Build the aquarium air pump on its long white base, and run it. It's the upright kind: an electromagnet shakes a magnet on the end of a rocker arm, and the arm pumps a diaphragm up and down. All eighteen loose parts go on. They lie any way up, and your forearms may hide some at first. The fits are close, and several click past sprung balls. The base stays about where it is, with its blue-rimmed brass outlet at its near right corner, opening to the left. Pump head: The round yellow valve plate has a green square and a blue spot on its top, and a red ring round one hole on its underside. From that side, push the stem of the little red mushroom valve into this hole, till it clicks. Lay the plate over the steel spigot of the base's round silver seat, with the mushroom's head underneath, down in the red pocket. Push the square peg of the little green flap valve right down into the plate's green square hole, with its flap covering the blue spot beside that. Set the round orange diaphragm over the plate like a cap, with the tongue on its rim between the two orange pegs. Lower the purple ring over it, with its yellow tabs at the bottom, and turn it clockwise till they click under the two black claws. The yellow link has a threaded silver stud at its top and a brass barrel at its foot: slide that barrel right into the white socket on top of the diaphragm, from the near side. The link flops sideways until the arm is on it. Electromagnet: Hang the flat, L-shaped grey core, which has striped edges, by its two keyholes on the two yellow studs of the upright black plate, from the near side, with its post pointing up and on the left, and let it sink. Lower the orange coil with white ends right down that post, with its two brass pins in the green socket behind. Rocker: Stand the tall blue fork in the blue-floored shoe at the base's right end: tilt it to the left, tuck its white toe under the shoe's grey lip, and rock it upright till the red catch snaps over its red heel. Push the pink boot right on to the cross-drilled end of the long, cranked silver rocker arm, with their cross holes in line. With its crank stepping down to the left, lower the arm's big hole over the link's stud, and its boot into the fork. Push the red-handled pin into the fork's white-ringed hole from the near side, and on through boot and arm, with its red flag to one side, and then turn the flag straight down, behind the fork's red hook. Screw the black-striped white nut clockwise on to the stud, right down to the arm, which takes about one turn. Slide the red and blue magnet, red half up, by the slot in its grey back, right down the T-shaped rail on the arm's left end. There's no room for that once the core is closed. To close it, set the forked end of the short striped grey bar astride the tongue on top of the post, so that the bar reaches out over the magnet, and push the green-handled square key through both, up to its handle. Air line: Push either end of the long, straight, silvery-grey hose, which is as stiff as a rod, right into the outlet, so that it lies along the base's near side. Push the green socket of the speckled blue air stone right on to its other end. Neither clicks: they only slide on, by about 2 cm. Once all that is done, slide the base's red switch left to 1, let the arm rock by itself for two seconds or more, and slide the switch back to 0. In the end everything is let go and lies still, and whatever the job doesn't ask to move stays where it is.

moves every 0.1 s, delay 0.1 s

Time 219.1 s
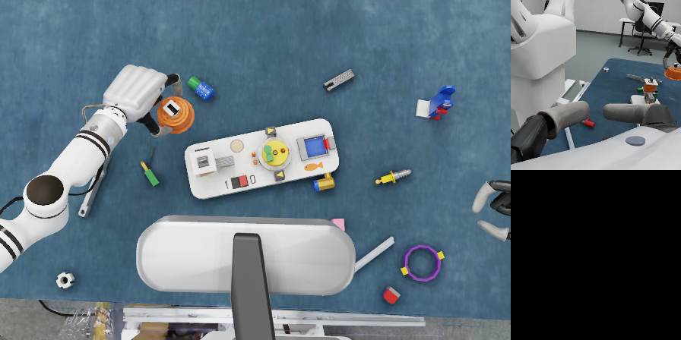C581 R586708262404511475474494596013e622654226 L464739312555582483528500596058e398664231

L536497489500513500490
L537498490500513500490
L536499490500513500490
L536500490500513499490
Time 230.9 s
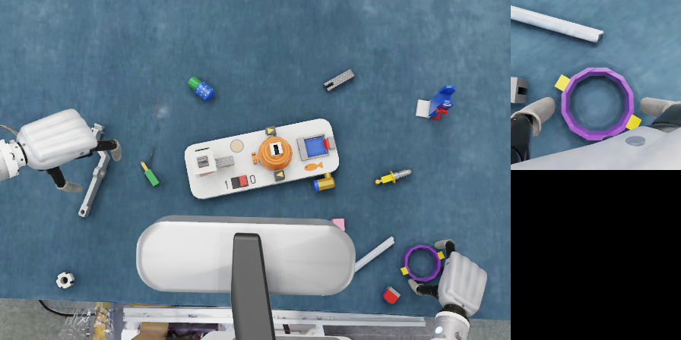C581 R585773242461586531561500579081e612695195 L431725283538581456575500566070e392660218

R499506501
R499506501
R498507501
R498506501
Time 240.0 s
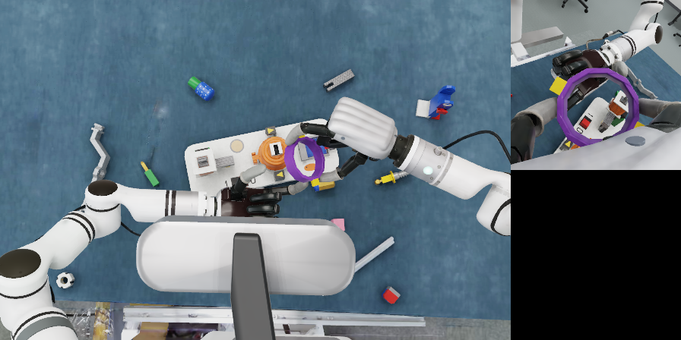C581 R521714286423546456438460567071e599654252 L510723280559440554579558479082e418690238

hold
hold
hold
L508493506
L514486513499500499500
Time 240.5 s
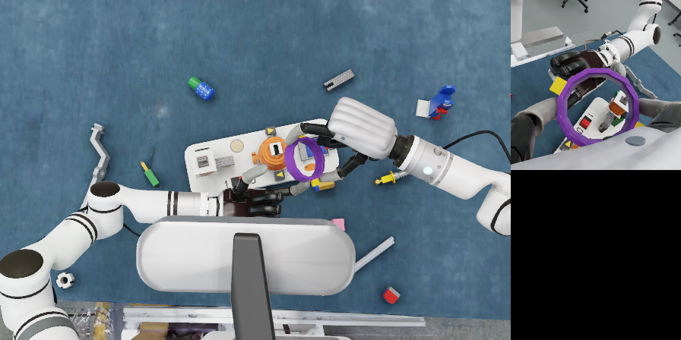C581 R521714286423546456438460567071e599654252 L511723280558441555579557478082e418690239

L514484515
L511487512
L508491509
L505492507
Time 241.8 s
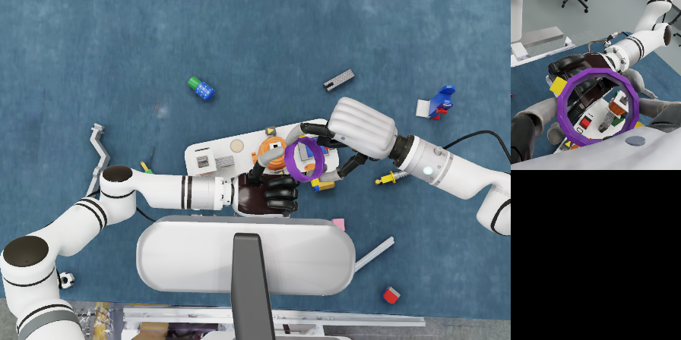C581 R521714286423546456438460567071e599654252 L517717286558441556579557478070e421688243

L500500500500500500460
L500500500500500500460
L500500500500500500460
hold
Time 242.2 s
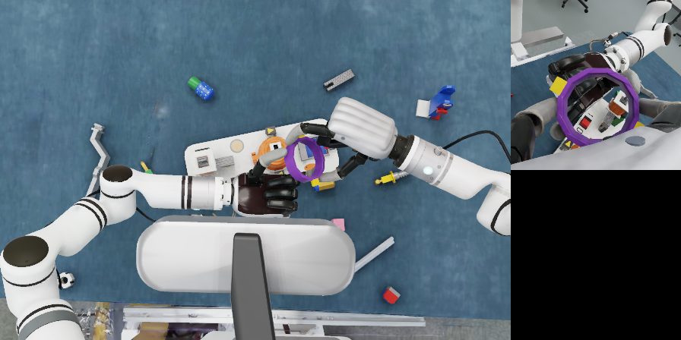C581 R521714286423546456438460567071e599654252 L517717286558441556579557478070e421688243

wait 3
R500500500500500500516
R500500500500500500516
R500500500500500500514
R500500500500500500505
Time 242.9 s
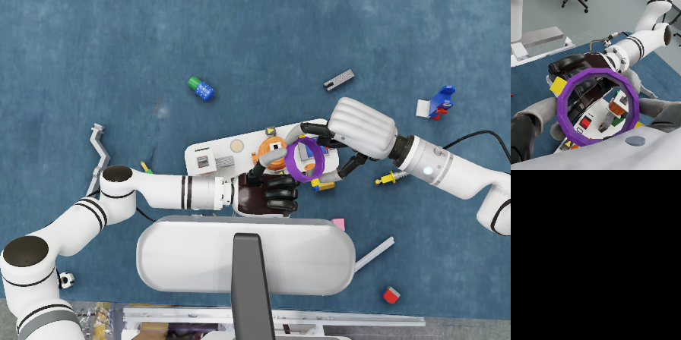C581 R521714286423546456438460567074e599654252 L517717286558441556579557478070e421688243

hold
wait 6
R509488501 L499501501507502504490
R517477503 L498501503514505508490
R528477504502502499500 L497502505515505510490
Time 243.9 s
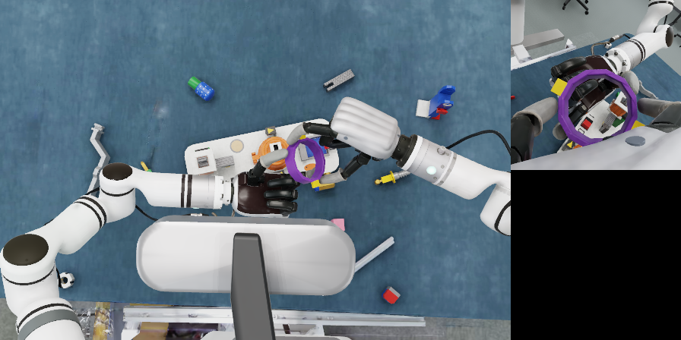C581 R524710286423545456438460568076e600651251 L517717286563439548576562481070e421686245

R533484501501503499500 L498501503514505509490
R529490500500504499500 L498501502510504507490
R530495500501505499500 L498500502510503507490
R534498498500506500500 L498501503511504508490
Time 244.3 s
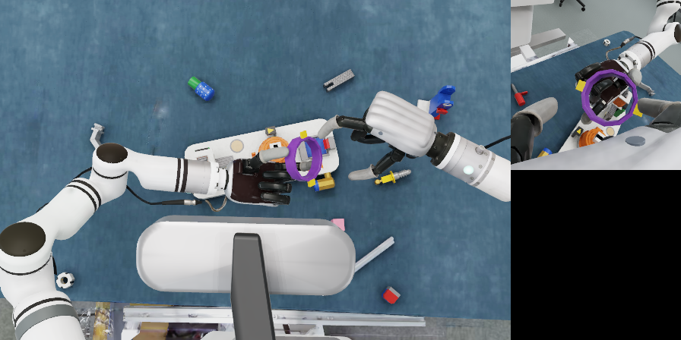C581 R534706286421546459441460570076e605646247 L517717287571439536569571487070e421681248

R535501498500506499500 L498500502511504507490
R535500499501506499500 L498500502511504507490
R536500499500506499500 L498501502511504508490
R535501499500506499500 L499500501511504507490
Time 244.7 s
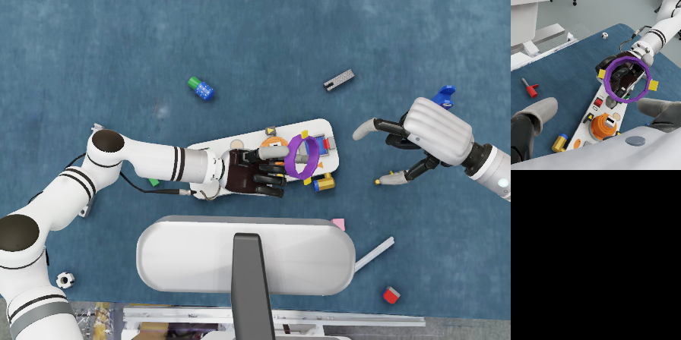C581 R548706285418546466446461575076e610646242 L516717288578441522561579495070e421676250

R535501499501506499500 L498501501511504507490
R537501498501507499500 L498501501511504508490
R535501498500507499500 L498500502511504508490
R535500499500506499500 L498500501511504507490
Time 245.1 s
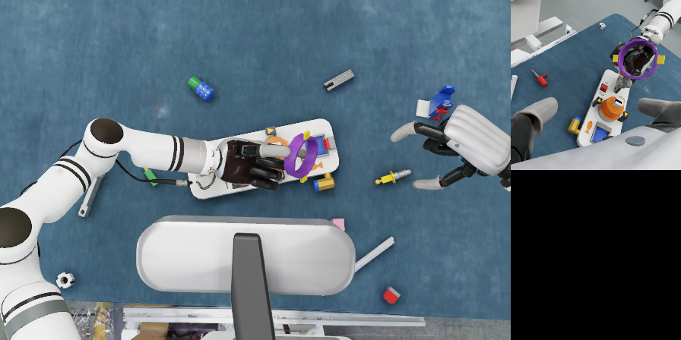C581 R562707284416547473453462580076e615647237 L516716289584447509553585505070e420670252

R537500500501506499500 L498501501511504507490
R536500499501506499500 L498501501510504507490
R534501498500507499500 L498501502511504508490
R535501499500507499500e506507492 L498501502512505508490
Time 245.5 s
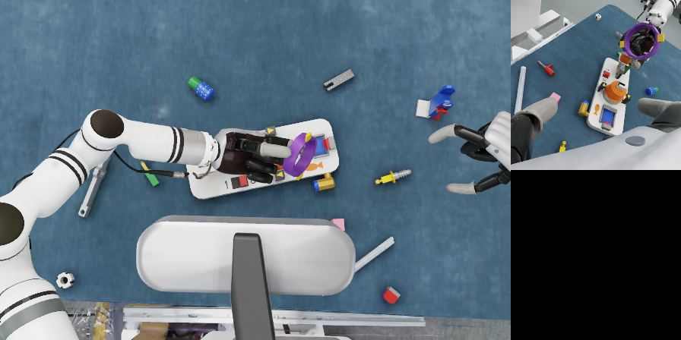C581 R576707283414548480460462583076e618649232 L515716290589454496546588516070e420664254

R535501499500506499500e505509492 L498501502511504507490
R519501500501503499500 L497501502512505509490
R506501499 L497502502515506511490
L497501503517506511490
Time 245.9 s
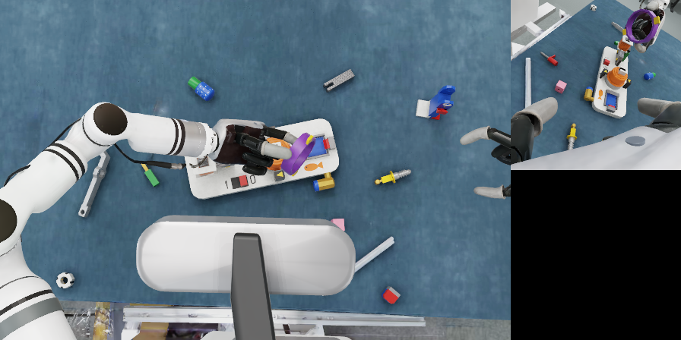C581 R586708282414549486465463586076e620651229 L514716291593469481536588531070e421656255

L497501502516506511490
L497501502516506511490
L497501503517506511490
L497501503517506511490
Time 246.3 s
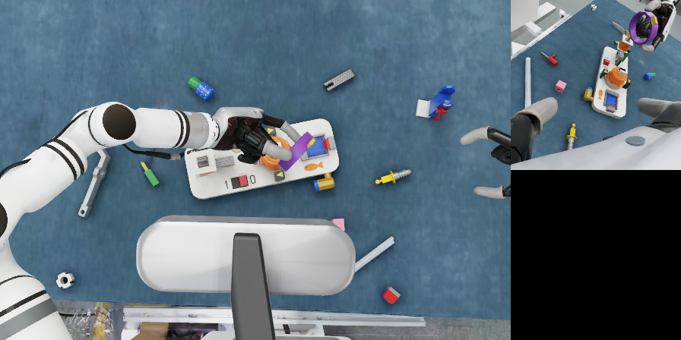C581 R586708282414549486465463586076e620651229 L514716292594485470528584546070e422647255

L496501503516506511490
L496501503516506511490
L496501503516506511490
L497501503516506511490
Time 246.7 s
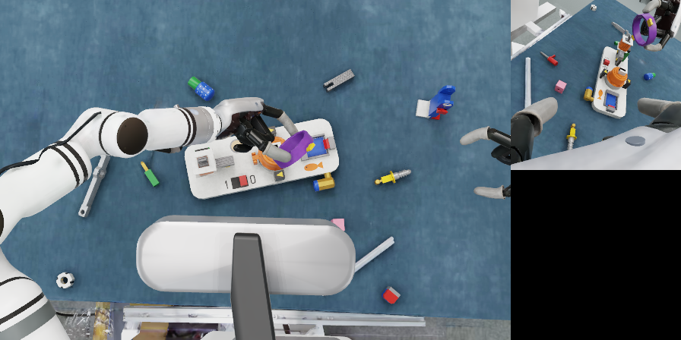C581 R586708282414549486465462586076e620651229 L513717293592507461521575563070e425637255

L497501503516506511490
L496501503517506511490
L496501503517506511490
L496502503517506511490
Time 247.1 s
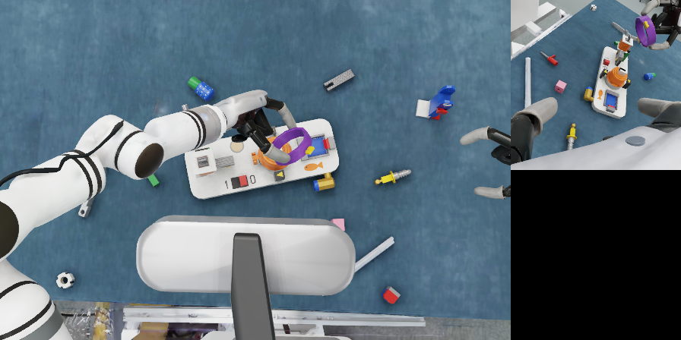C581 R586708282414549486465462586076e620651229 L512717294586529458517561578070e433625254

L495503503517506511490
L495505504516506511490
L495507504516506512490
L496512503516505512490e560492494
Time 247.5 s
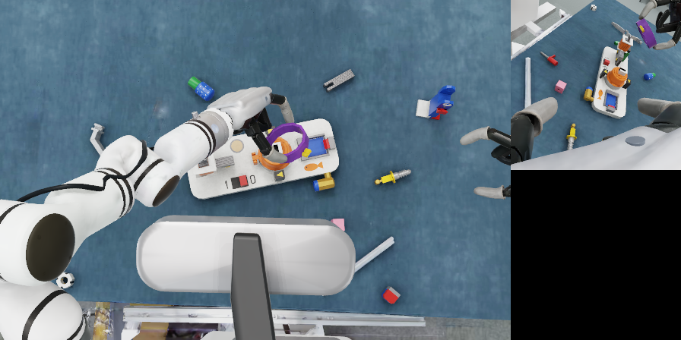C581 R586708282414549486465462586076e620651229 L511718295576551460517543589070e450615251

L495515503516505511490e559502495
L495524503517506511490
L495532504517506511490
L496537502514505510490
